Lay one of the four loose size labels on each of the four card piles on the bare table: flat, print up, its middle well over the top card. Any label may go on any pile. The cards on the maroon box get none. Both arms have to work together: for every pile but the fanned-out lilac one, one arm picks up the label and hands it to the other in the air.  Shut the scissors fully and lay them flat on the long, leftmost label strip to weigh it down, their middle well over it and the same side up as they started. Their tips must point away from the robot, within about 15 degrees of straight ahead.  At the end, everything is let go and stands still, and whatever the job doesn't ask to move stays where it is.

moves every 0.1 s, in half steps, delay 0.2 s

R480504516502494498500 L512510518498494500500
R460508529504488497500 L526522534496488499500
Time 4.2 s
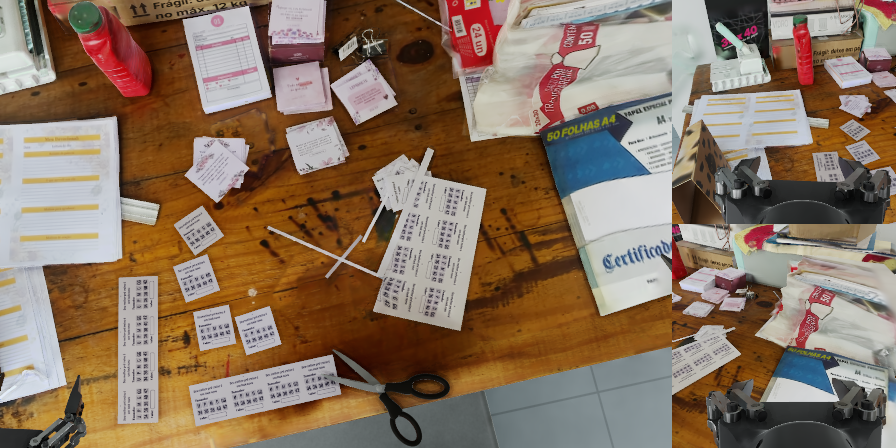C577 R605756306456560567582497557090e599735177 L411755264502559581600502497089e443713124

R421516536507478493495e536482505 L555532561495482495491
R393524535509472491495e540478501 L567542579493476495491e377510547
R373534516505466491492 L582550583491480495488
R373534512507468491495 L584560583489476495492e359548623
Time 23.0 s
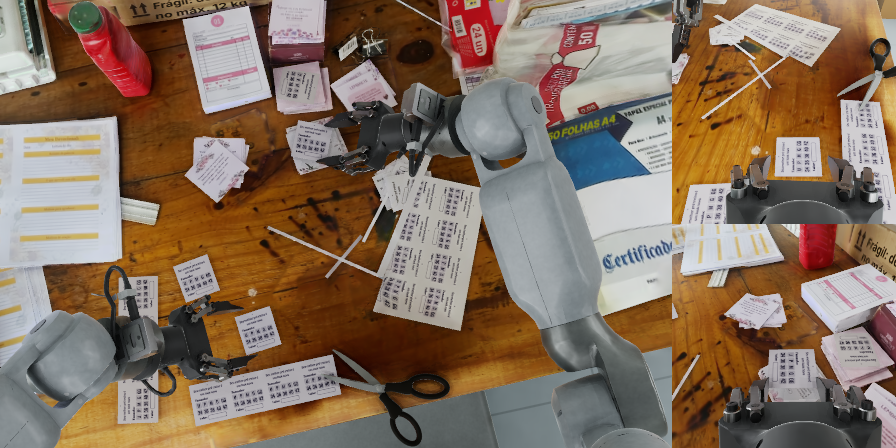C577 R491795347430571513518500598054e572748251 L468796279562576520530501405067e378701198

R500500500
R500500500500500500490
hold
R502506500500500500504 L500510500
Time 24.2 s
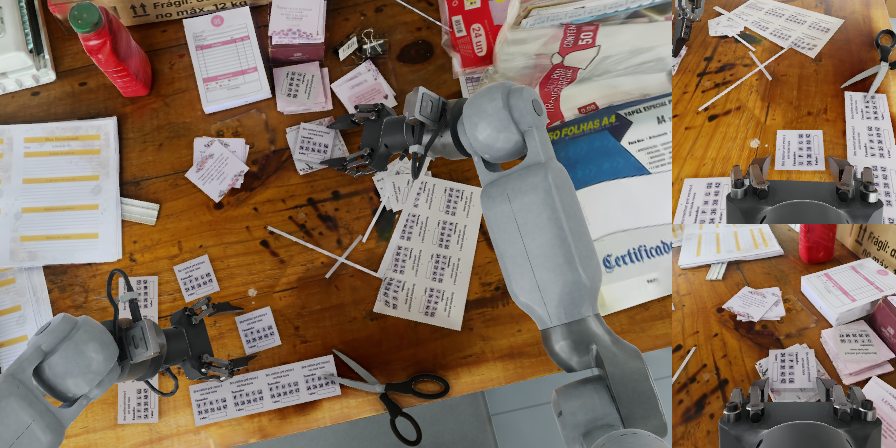C577 R492799348430571513518499598057e572748250 L468800280562575521531501405062e379703199

L500500500500500500500
L500500500
hold
L498502500500500500514
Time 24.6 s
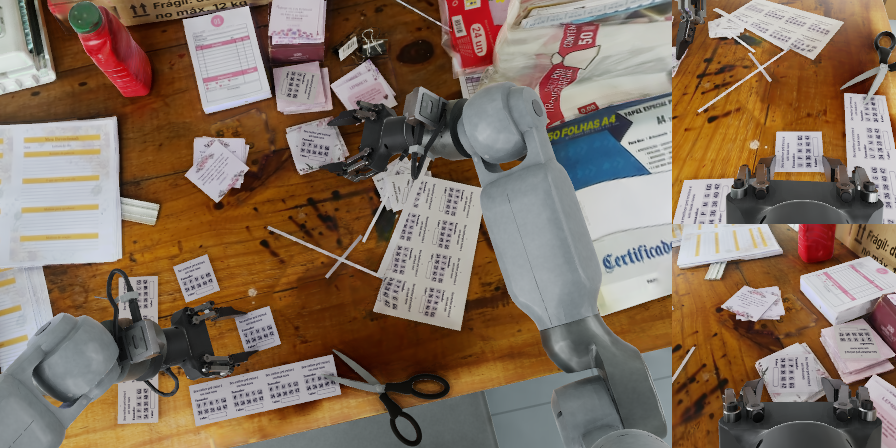C577 R492799348430571513518500598068e572748250 L468800280563575521531501405054e379703199

hold
L500500498498500502496
L500500498500500502489
L500500498500500500491
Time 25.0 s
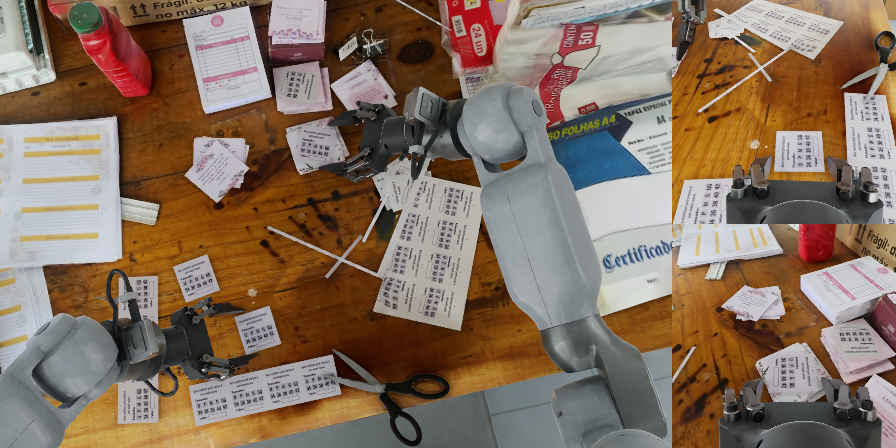C577 R492799347431571513518500598068e572748250 L468800280563575521531501405063e379703199

hold
hold
hold
hold
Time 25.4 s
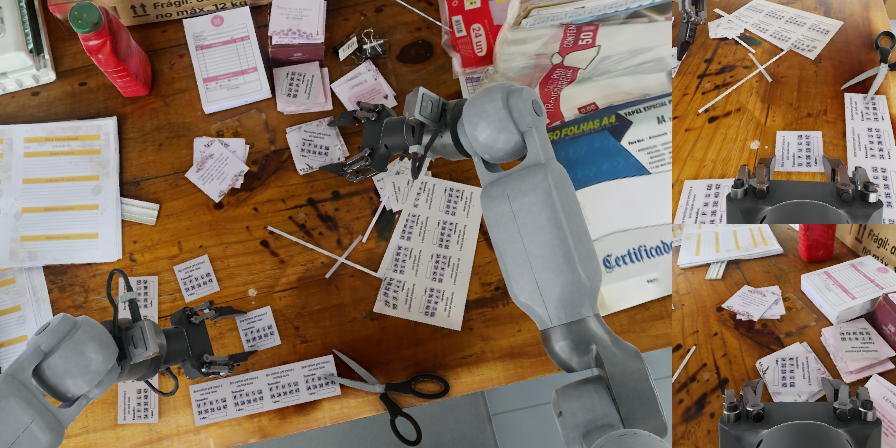C577 R492799347430571513518500598069e573749249 L468800280563575521531501405055e379703199

R501488496504498501509 L502486502502502500493
R503478492508496499509 L503472506506504503493
R512466471516492498506 L518452536516510504494
R522462452520490499500 L530438562522514503494
R531466429524488499500 L545438588528516502494
R537468418529486498500 L552444601530518504504
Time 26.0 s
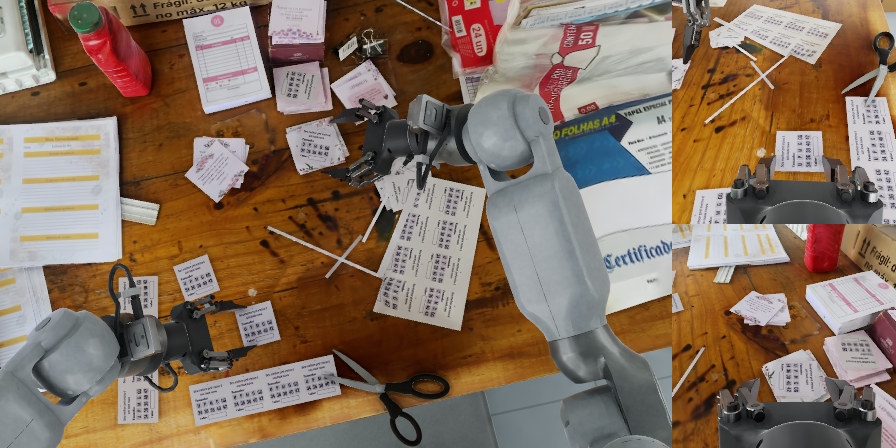C577 R494792343430570516513490599076e577750243 L470794285562575523525509404054e380704202

R534476408529486496500 L557454606530520504500
R530478405529486498500 L552462611531518506500e538544567
R515486417525488497500 L549476589526516505500e537540557
R503494432519490496500 L545480572520512503500
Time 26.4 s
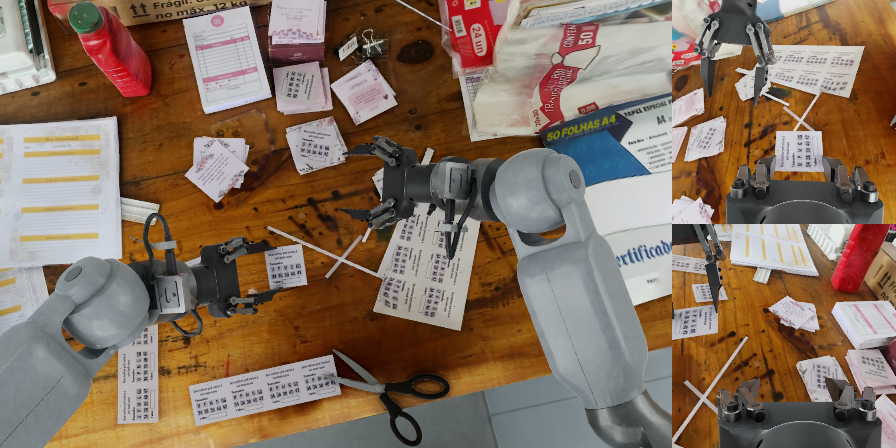C577 R499785326429566523502469595076e587751226 L481785305562572530511531405054e384709213

R485494458512492500500 L530488548512508502500
R481498477508496499500 L525492527508504501500
R487498492 L512496514
R491498495e487504490 L505496507
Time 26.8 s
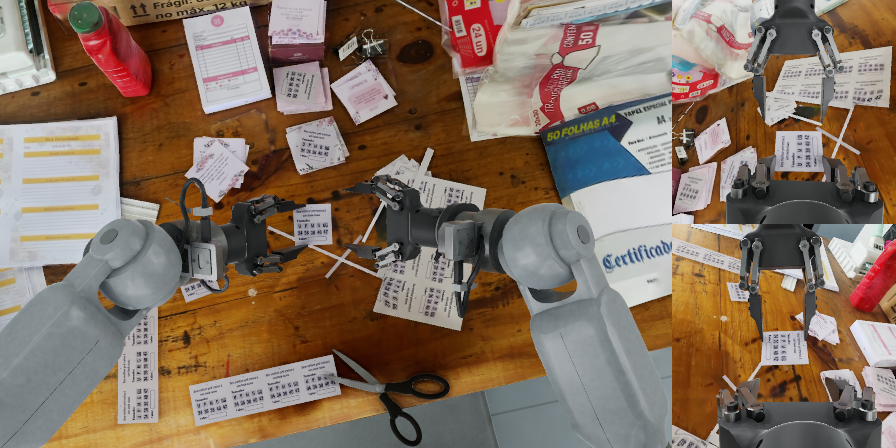C577 R498785317429565526497460592076e591750215 L489783315563570533504540408054e389714221

Re487504492 L499494506
L499494506
L499494506
L499496506
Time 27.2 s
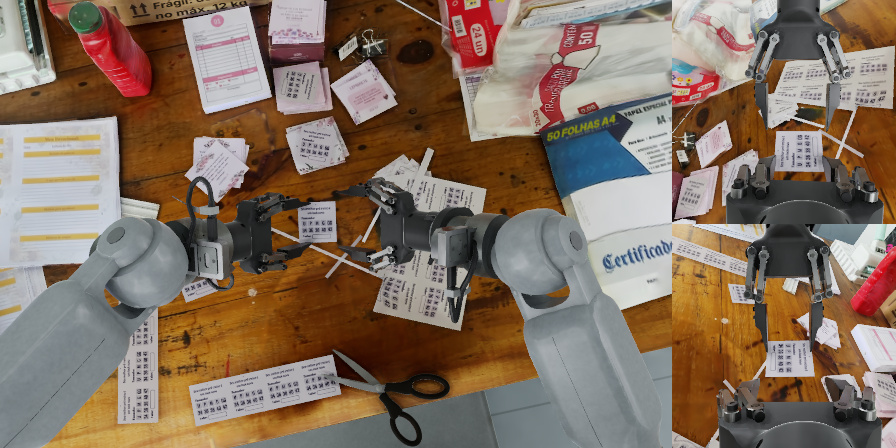C577 R497784317428565526497459591076e590750214 L489783315563570533504540409054e390714222

L499496504
L501498504
L502498502
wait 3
R490502499500498502500
R480502499498498504500
R480502499498498502491
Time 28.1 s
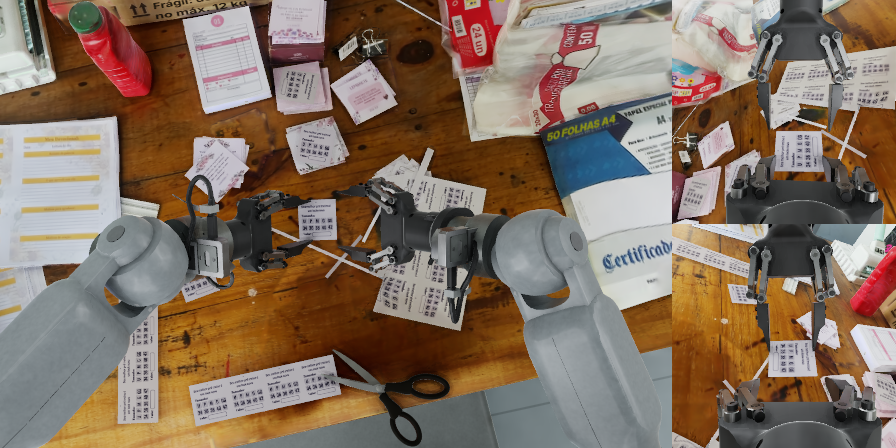C577 R497784316428564526497459591076e589751214 L489783315563570534504541409054e390714222

R482500502498500500491
R490502501498500500474
R494500499500498500478
R498502500500500500485
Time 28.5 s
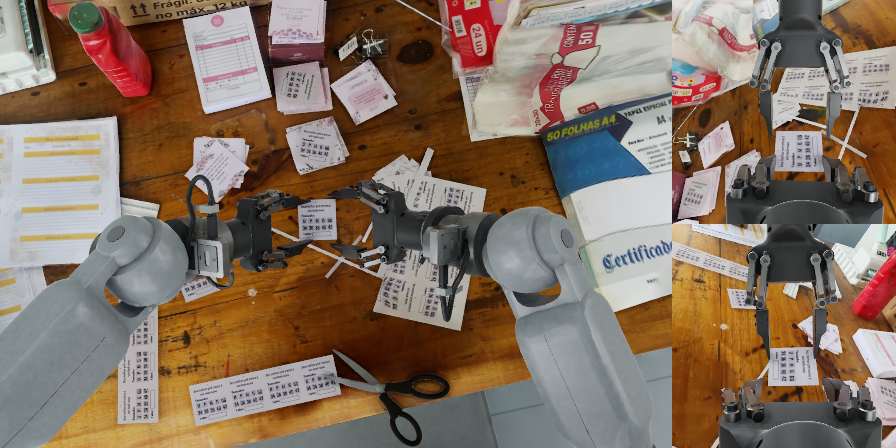C577 R494785317428564525497460592062e588751215 L489783315563570534504541409054e390714222

R498502500500500500493e490502497
R498502500500500500493 L500500500500502500514
R498502498500500500493 L500500500500502500514
R518502514494506501490 L476500495494496499511
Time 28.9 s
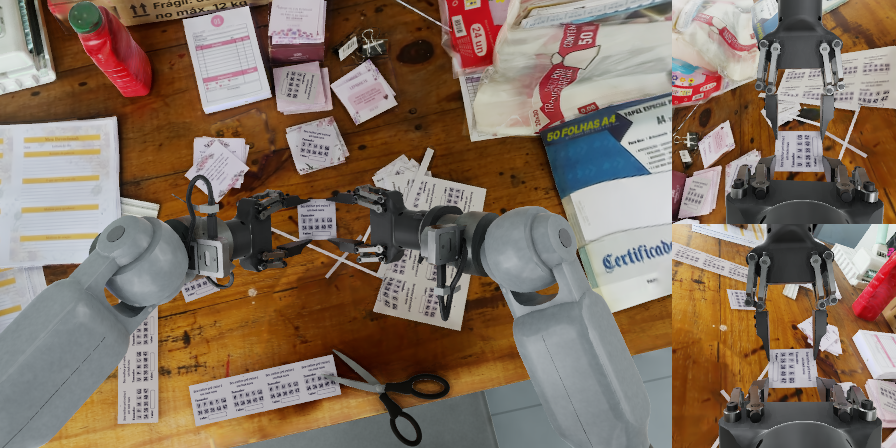C577 R493785317428564525497460592055e587751215 L489783315563570534504541409057e389714221

R539504529490512503490 L455502490490492497500
R551506575484522502504 L418508480482484498500
R553508606477528503500 L400516465476480495500
R542504626477532505490 L390522460474480497500
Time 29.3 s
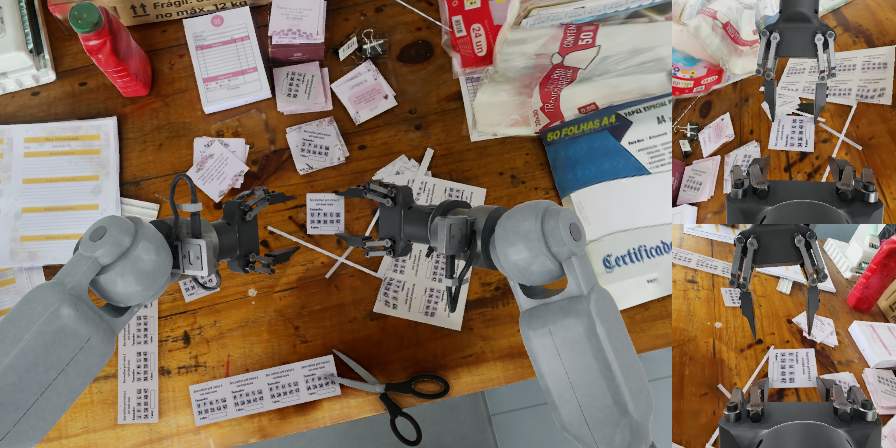C577 R499786322429566526505468595055e586751220 L481783313563571532510534406067e387711217

R534506627477532505490e483492601 L395526456474480497500
R524508626475530507504e481486604 L398530459476480495500e484486448
R528514629477528503500 L397538457474480495500e490492450
R519514607481524504490 L416540463478482497500
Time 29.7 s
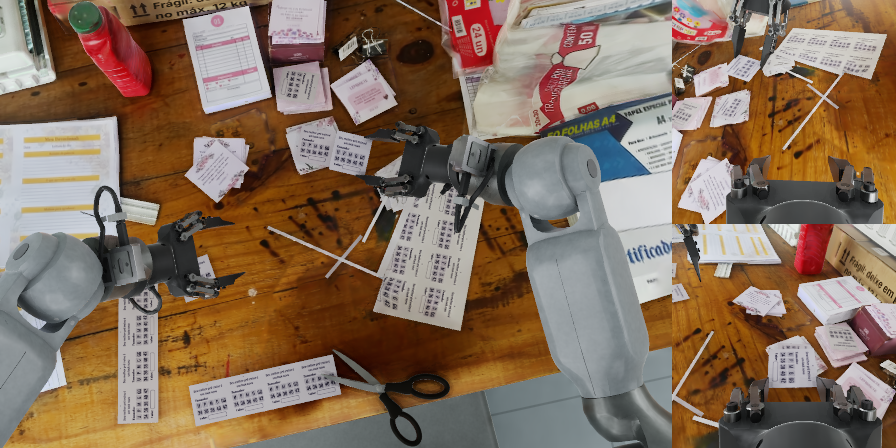C577 R507789346433568529527487595055e581751236 L460787305561574528524516404067e381706208

R509514586485520504490 L433538473484486498500
R505516555490514503504 L464532481488490497500
R502516534492510503500 L475530491490492499500
R498510516496506501490 L490516497
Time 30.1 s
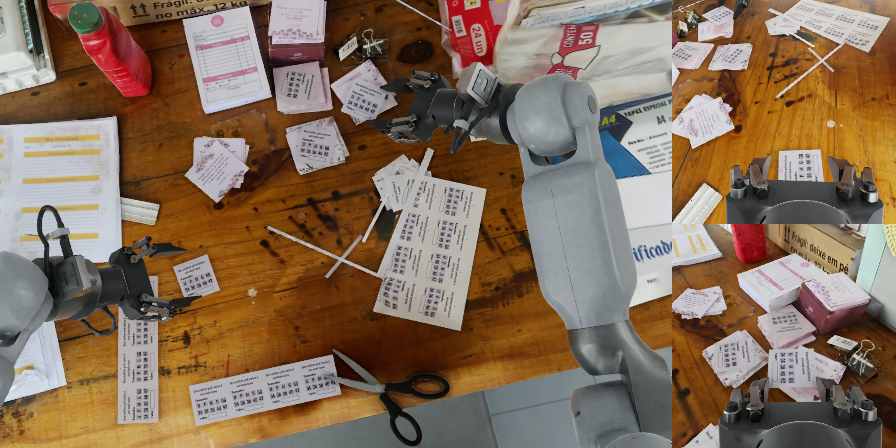C577 R511794364436570530541499591055e576748250 L446795299560576524535502406067e380705202

R497502506 L496506498
R498498502500500500504
hold
R500496502500500500490
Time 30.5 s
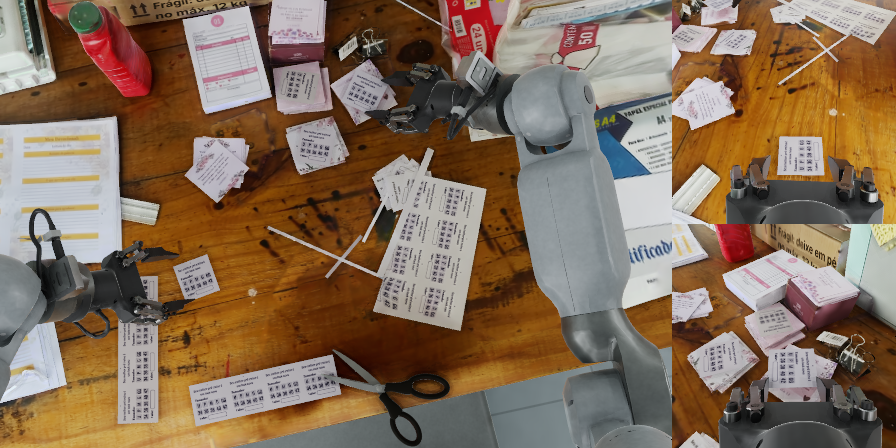C577 R510795365436571530543500590055e575747252 L445796299560576524536501407067e380705202

hold
R498498502500500500504
hold
R500500500500500500490
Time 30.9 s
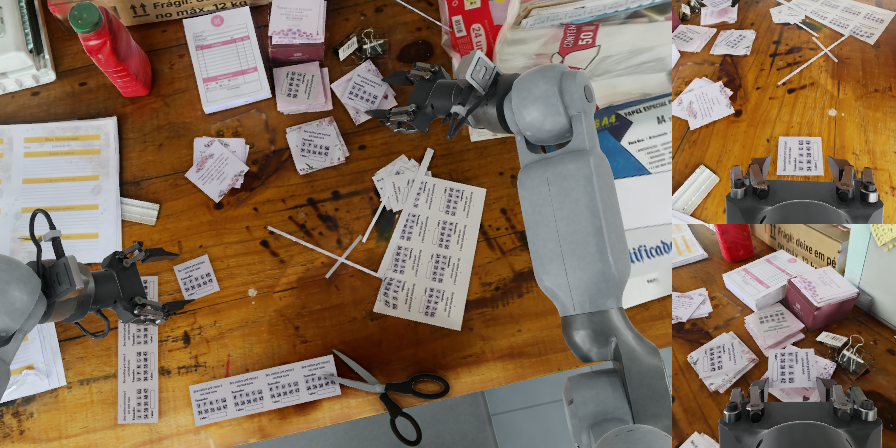C577 R510794366436571530543500590055e575747252 L445796298560576524536500407067e380705202

hold
R500500500500500500504
R500508498 L500510500
R502514498500500500490 L500518500
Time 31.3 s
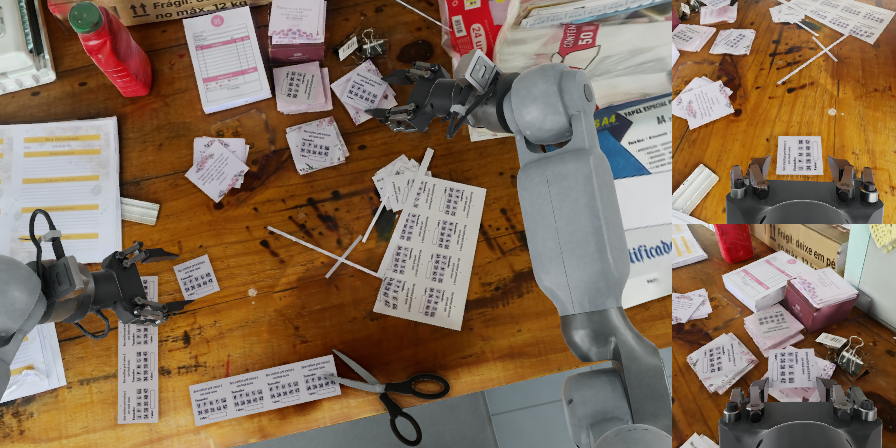C577 R510794366436571530543500590055e575747252 L445796298560576524536500407067e381706202

R502518498 L502522500
R502520500500500500504 L502520500
R500514500 L502516500
R500510500500502500490 L502510500
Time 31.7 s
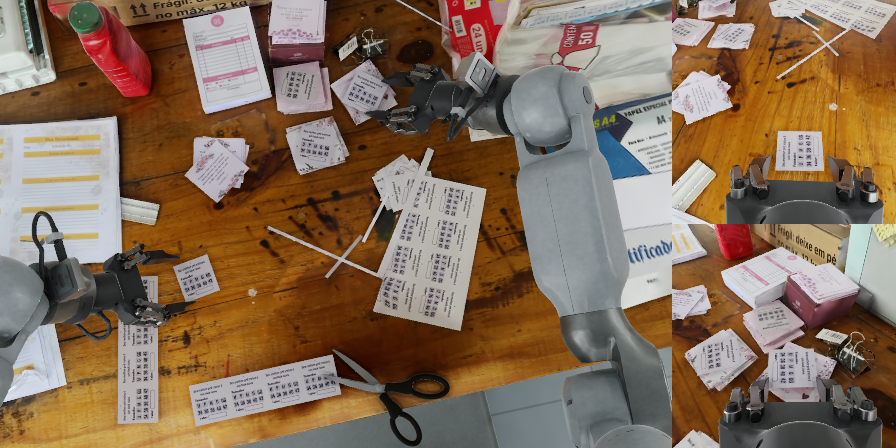C577 R511797366436571530543500590055e574747252 L445800298560576524536500407067e381707203

R500504500500500500515 L502506500502500500479
R498504498500500500515 L500504500502500500479
R500502500500500500512 L501506496500500500485
L501506496500500502494
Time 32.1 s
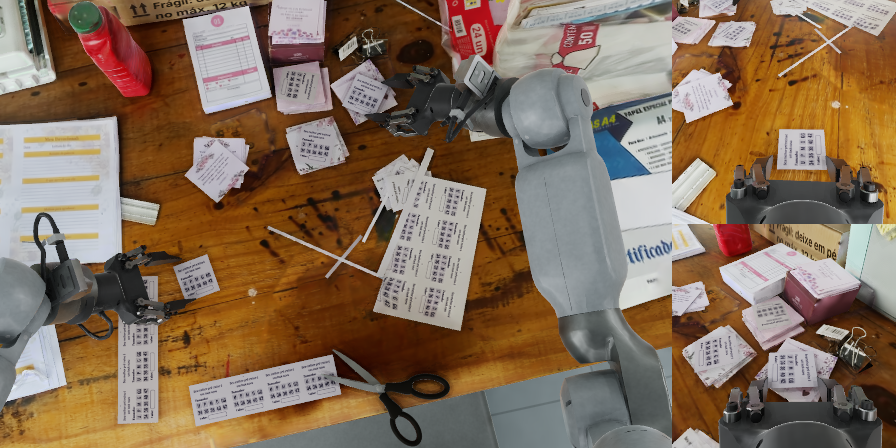C577 R511798365436571530543500590065e574748252 L445800299561576525537501407054e381707203

R500488498 L500494500500500502494
R502476498 L501482504500500502494
R511454489 L508466533500500500504
R523442481 L516452563502498498500
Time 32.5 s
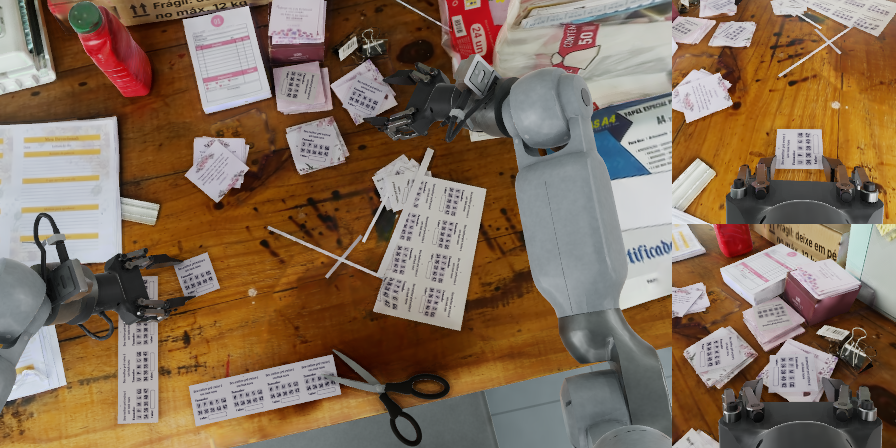C577 R510796365436571530543501590069e575748251 L445800299560577524537500407054e382708205

R540434469 L518456595
R552434458 L515470607502496500500
R561442449 L516484615e544538582
R563448446 L514494613500494500500e552536585
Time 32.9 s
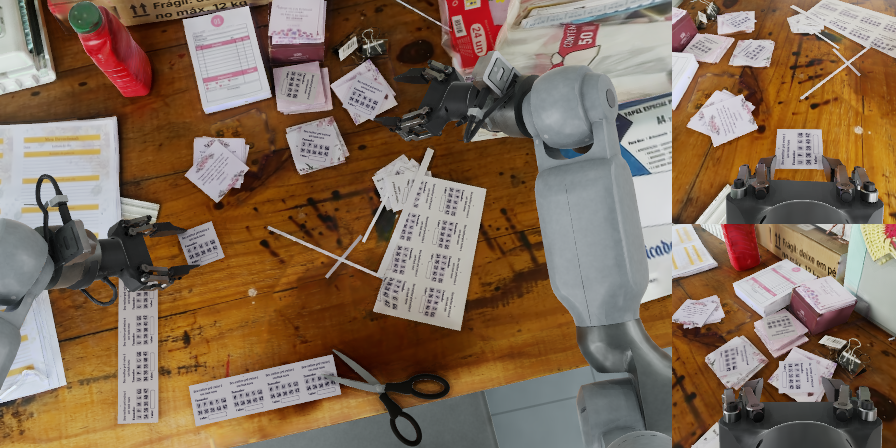C577 R516783359436571530543501590069e581748247 L449792315560576525538500408054e385711214

R559462451 L510502596500494500500
R549474460e565488464 L504508577
R534484470e558486473 L500516546500496500500
R531494478 L501520526
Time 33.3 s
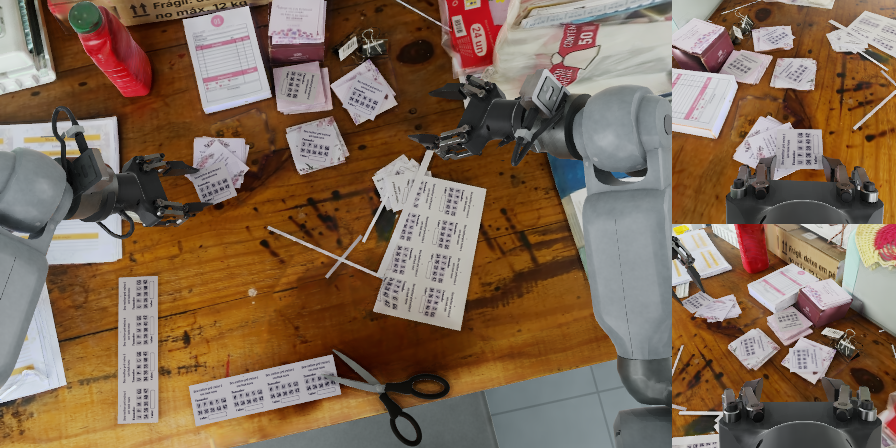C577 R526774349435570530543501590069e590747241 L452792334559576527540501409054e394716228

R513498490 L498512512
R506500497 L501502506
L499498504
L501498504
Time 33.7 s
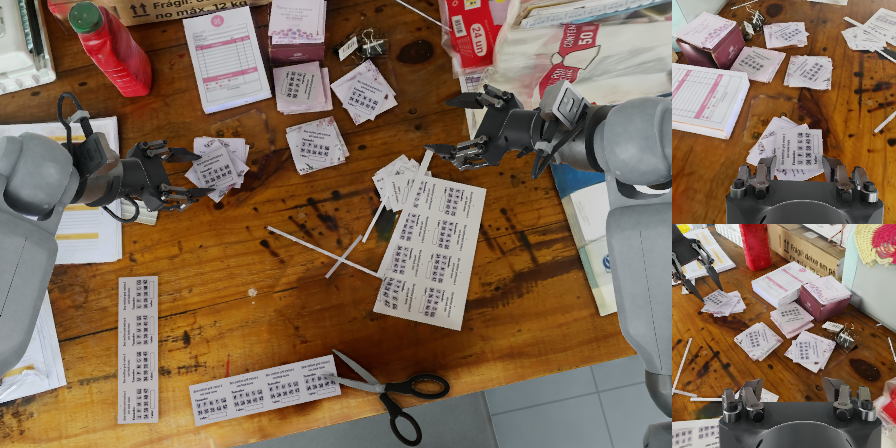C577 R530773347436571531543500590069e596746238 L452795336559576527542500409054e397717232

L501498504
L501498504
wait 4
L500506500
L498514500
L498518498
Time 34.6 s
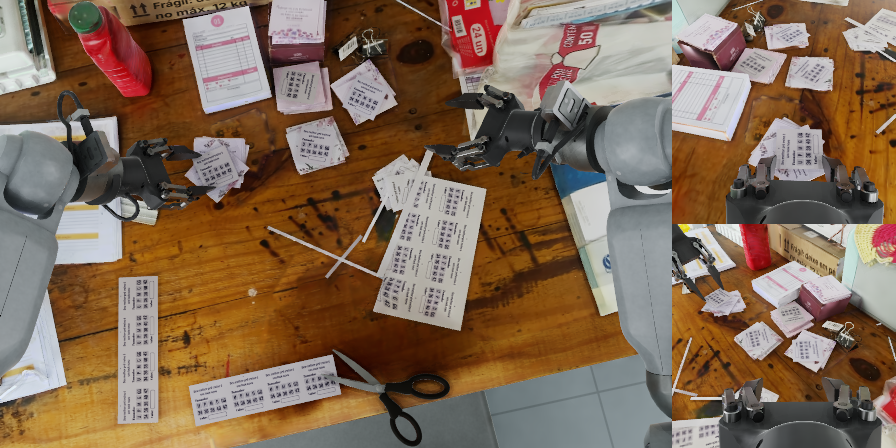C577 R530773347436571530543500590069e596746238 L452795337559576528542501409054e397717233

L499520496
L501514496
L501512496
L501508496500500502514
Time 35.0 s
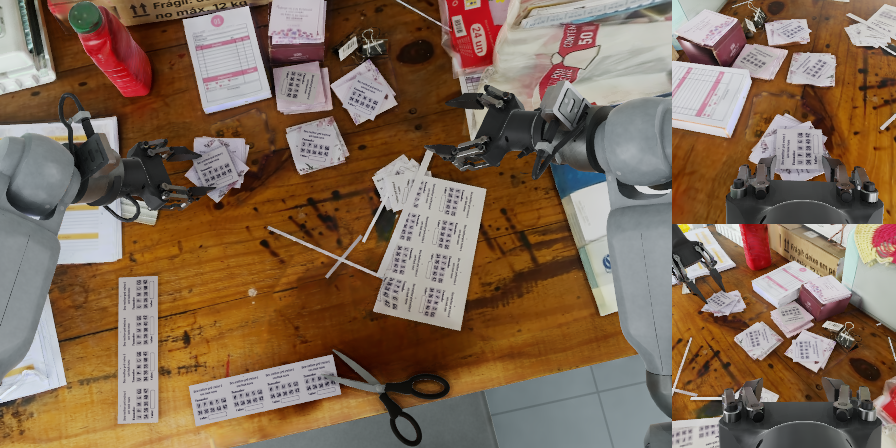C577 R530773347436571530543500590069e596746238 L451798337559576528542501409054e398718233

L501506496500500502514
L502502496500500500511
L502500496
L507486489500506500500
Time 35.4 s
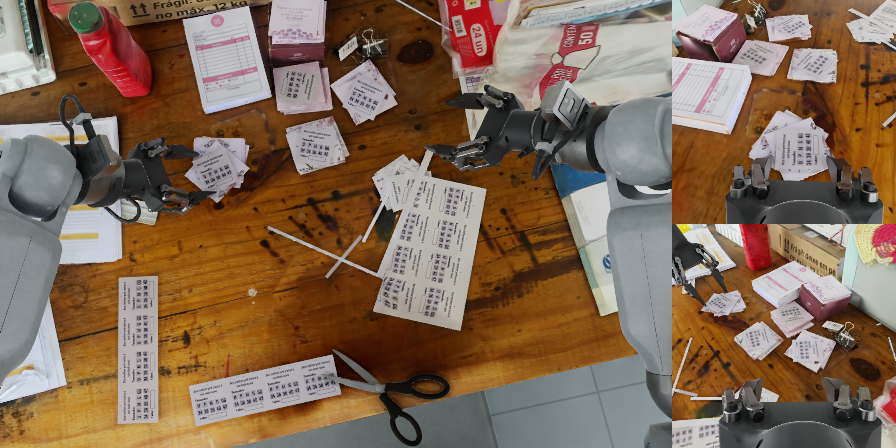C577 R530773347436571530543500590069e596746238 L451799337558576528542501409066e397718233

L514472484500508502500
L535462464501516506500
L556458441501522508500
L577464415501528510500
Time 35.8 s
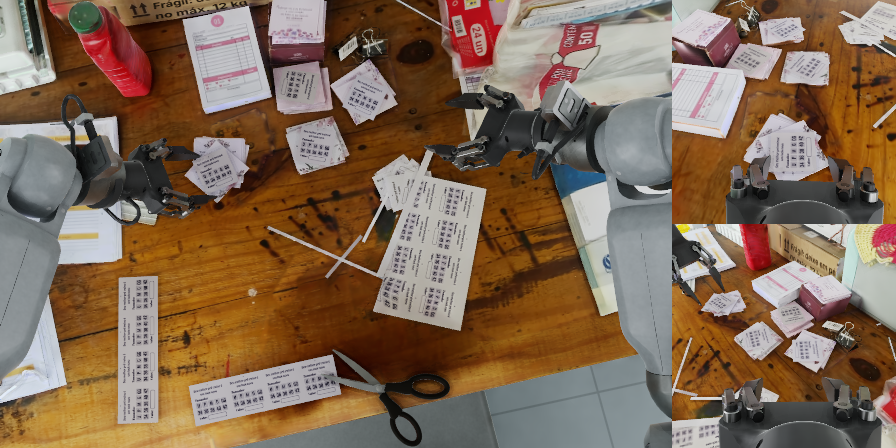C577 R530773347436571530543500590069e596746238 L453795334558578525537502407067e396716231

L589470402500532512500
L596480393501534510500e495506479
L596482393501534510500e502512484
L594488393499532510500
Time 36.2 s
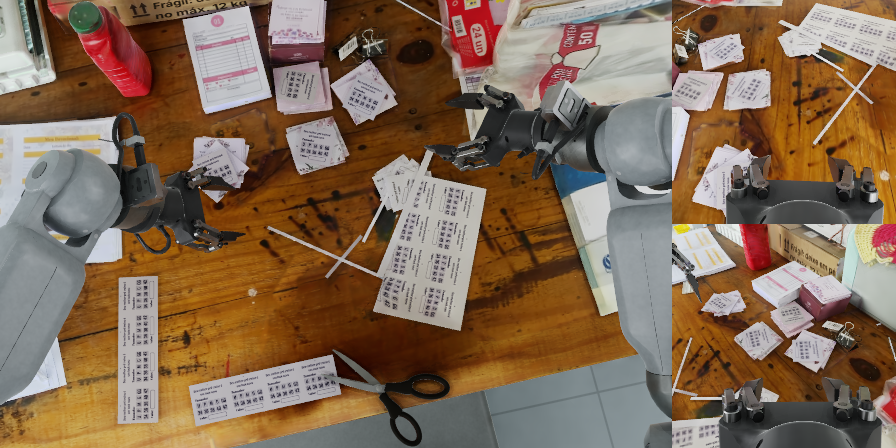C577 R530773347436571530543500590069e596746238 L469789316554583513517505402067e392715228

L594488395501534510500
L594494391501534510496
L594494393501534510500
L594496393498534512500
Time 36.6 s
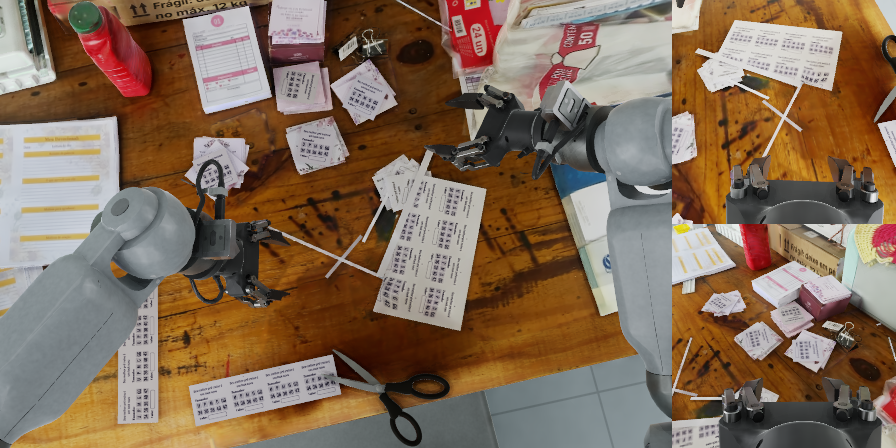C577 R530773347436571530543500590069e596746238 L486788294548587502494505400066e394717228

L592498395500532512500e538526531
L592504395501532510500e546530534
L593510389499532510500
L574514409499528508500
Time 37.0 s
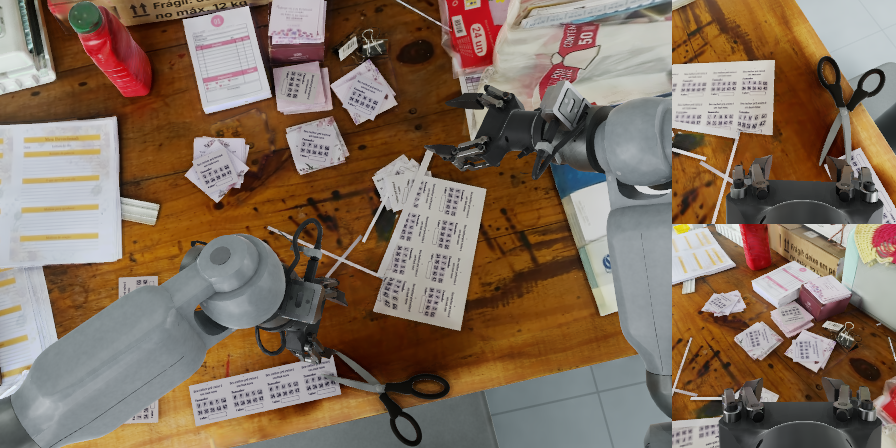C577 R530773347436571530543500590069e596746238 L506790271538592491469503405064e402721236

L557514429499524506500
L534518456499514506500
L522518471499510504500
L505514489
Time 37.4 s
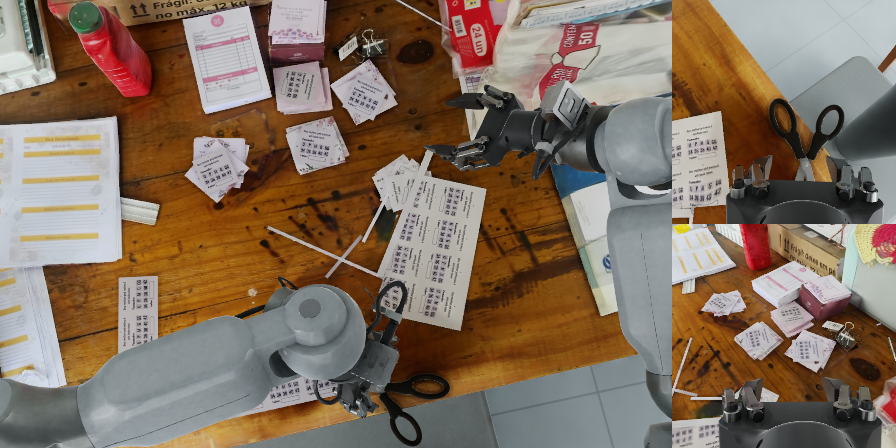C577 R530773347436571530543500590069e596746238 L517792259532594486456502410064e409724241

L501506496
hold
hold
hold
